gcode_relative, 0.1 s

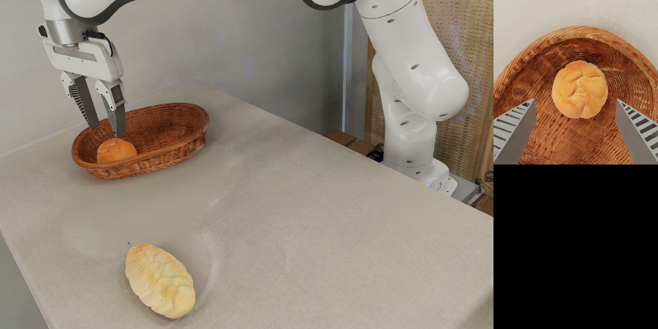R 543 -413 102, 0 0 -100, 26 -96 0, 85. Camera 800 498 553, -47 -69 -56, -78 62 -11

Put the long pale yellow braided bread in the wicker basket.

G91 G1 X5.7 Y22.8 Z8.5 A0.4 B0.0 C4.6 S85.2
